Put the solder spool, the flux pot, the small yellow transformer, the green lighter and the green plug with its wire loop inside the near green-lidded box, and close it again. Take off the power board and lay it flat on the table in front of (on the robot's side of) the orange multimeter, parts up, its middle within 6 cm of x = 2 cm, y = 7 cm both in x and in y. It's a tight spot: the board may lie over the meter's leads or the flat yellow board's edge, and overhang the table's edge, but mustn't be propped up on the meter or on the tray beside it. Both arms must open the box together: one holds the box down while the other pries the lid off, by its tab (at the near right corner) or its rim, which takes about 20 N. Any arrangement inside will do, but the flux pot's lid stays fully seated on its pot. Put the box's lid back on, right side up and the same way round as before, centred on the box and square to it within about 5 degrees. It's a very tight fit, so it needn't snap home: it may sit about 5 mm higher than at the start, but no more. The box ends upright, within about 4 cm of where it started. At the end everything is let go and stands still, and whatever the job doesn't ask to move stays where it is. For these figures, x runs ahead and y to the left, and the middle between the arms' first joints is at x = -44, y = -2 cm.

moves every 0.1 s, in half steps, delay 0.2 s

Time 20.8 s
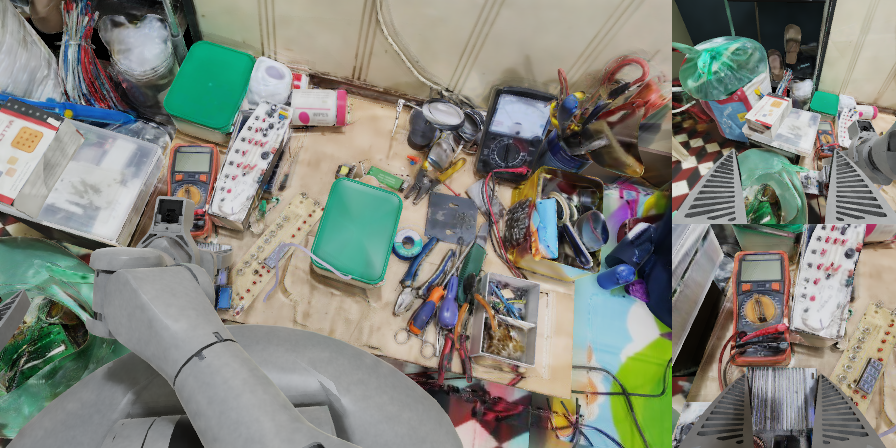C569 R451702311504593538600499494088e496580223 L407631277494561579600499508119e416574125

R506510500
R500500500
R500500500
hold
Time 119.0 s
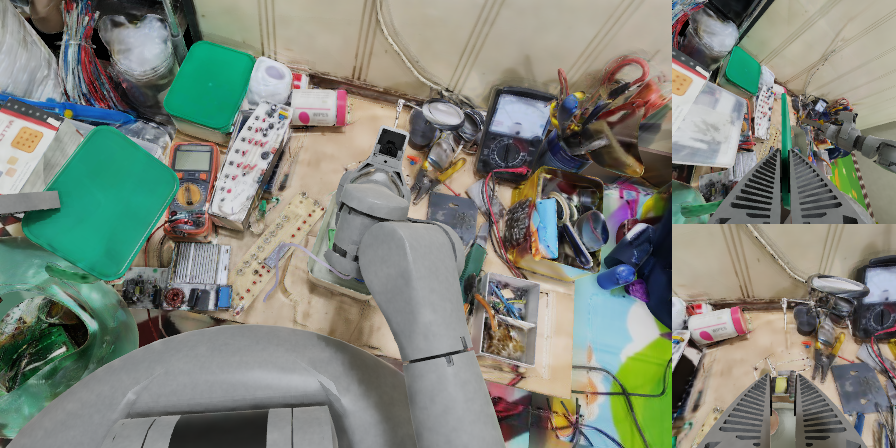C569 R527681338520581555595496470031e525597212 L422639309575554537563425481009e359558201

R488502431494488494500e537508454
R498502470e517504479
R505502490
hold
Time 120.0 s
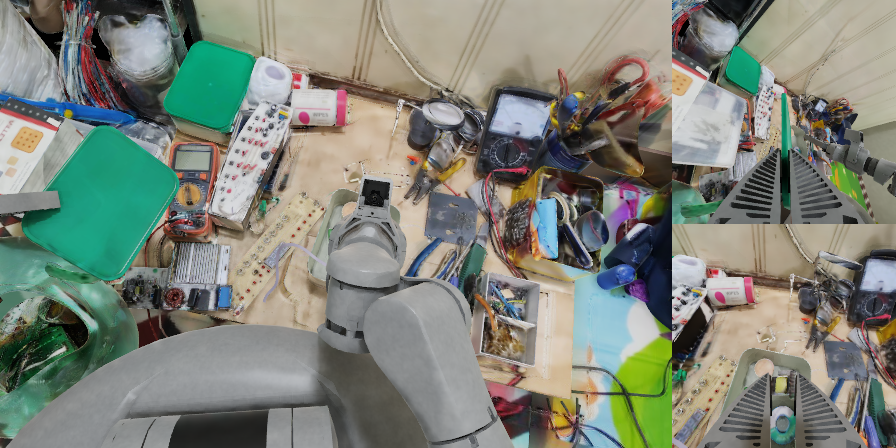C569 R523680321519583553598489481031e535601199 L422639309575554537563425481009e359558201

R504528504e478500497
R506526504e472498496
R496524496
R498524498
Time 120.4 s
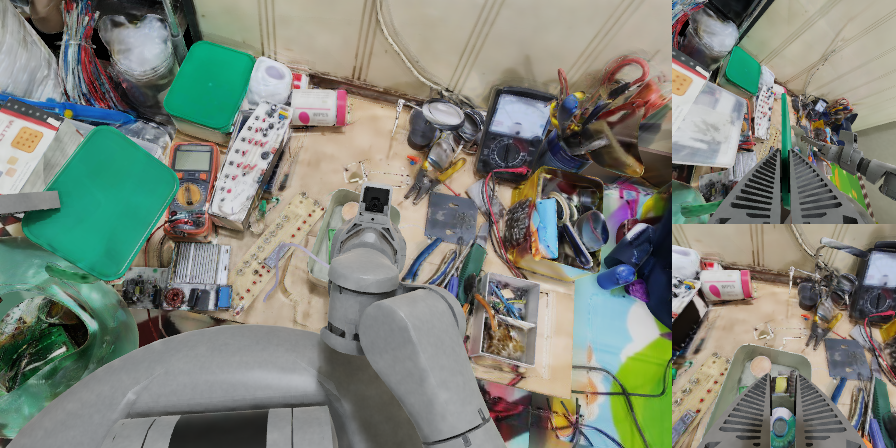C569 R525685321520582553598488481031e535601199 L422639309575554537563425481009e359558201

R502526504
R500528506
R500524508
R502524508e486498505
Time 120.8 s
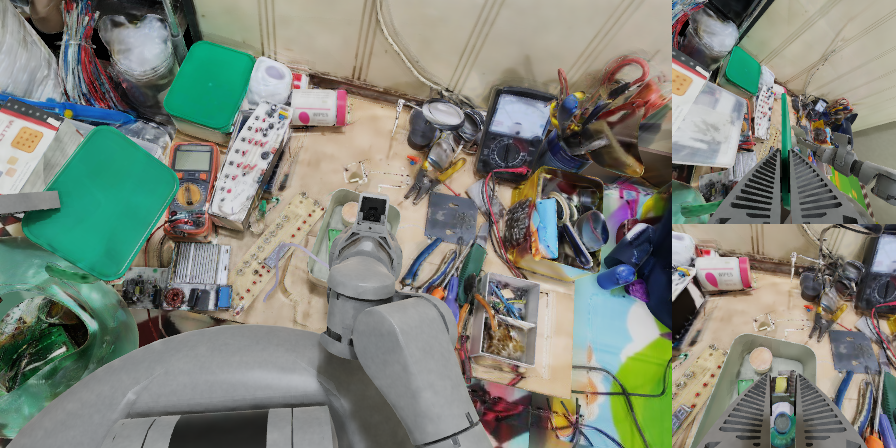C569 R524692319519583552598489481031e532601198 L422639309575554537563425481009e359558201

R502516508e484498503
R498518506
R500522504
R502518506
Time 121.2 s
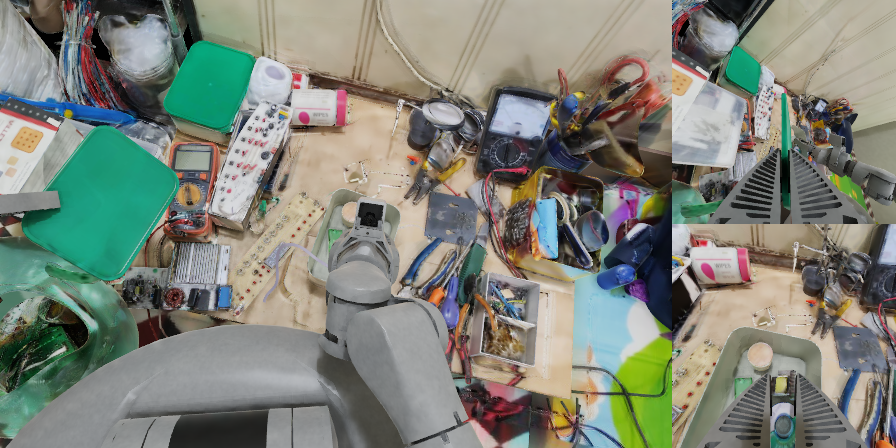C569 R524696320519583552598489482031e531600199 L422639309575554537563425481009e359558201

R498510508
R497506510
R497502510502500500514
R498498508502500500510
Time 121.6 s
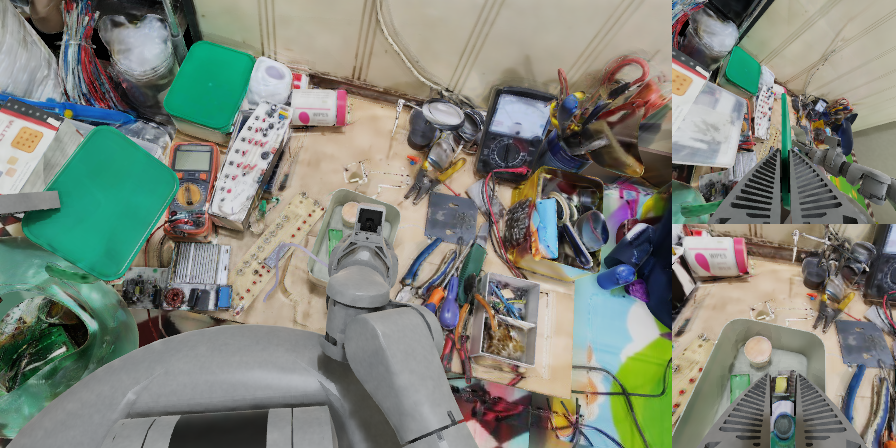C569 R525701319520583552598489481031e530600199 L422639309575554537563425481009e359558201

R498498506500500500506
R498496506
R498496506
R500498504
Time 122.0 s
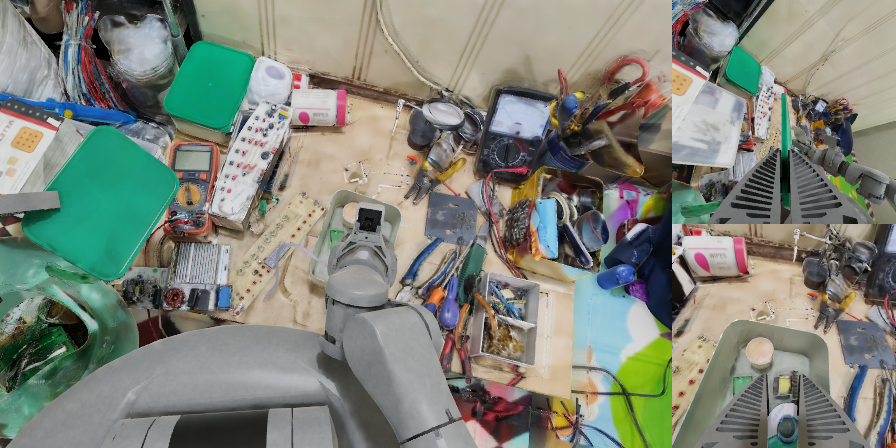C569 R524701320519583552598489481040e530600200 L422639309575554537563425481009e359558201

R502486504
R502474502
R502456500
R500448494
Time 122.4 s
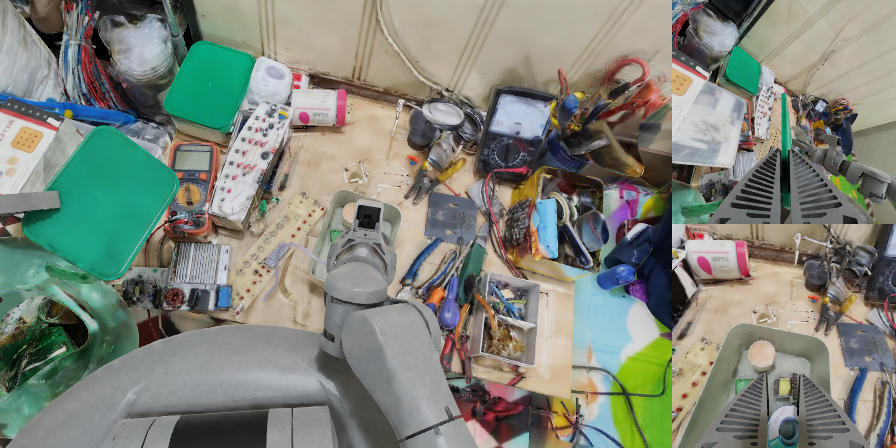C569 R524700320519583552598489481040e530600200 L422639309575554537563425481009e359558201

R500432496500500502494
R498422496500500502494
R498452496500500500495
R496486496e486498495
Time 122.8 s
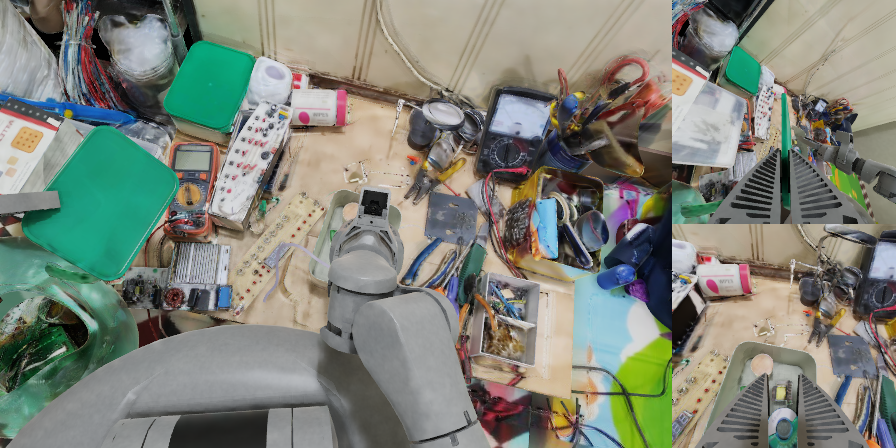C569 R525687321520583553598489481036e530600198 L422639309575554537563425481009e359558201

R498504494e488498495
R496504496
R498502496
R500502496
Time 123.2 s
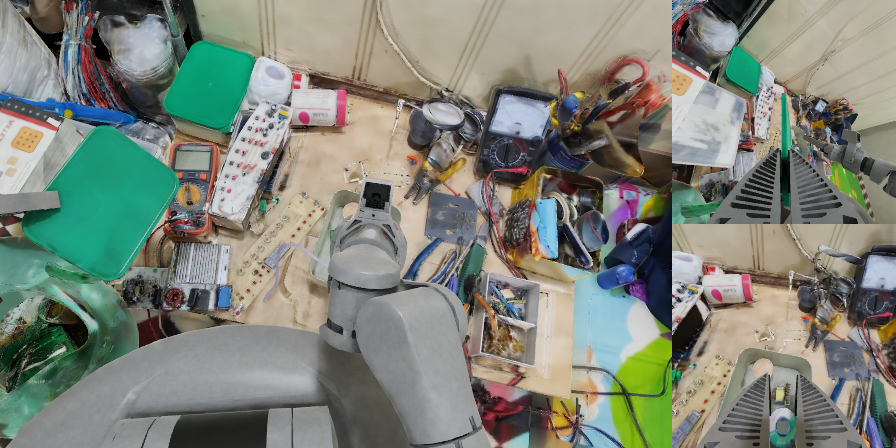C569 R524683321520582553598489481034e528600198 L422639309575554537563425481009e359558201

hold
hold
hold
hold
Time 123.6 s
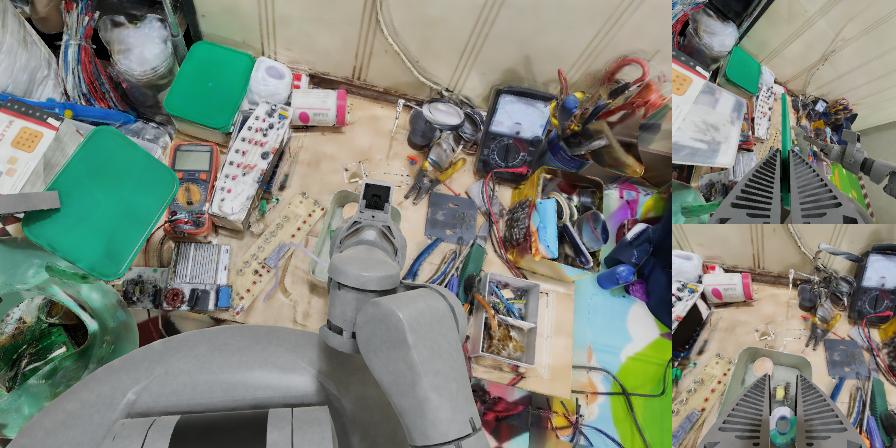C569 R524683320520583553598489481034e528600198 L422639309575554537563425481009e359558201

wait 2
R486500503500498502500e502500504
R447500513500492508500e505500516
R395500522499486514500e508498535
R364498528497482518500e511496551
R359500522493480518500e516492563
R373504513491480516500e520488569
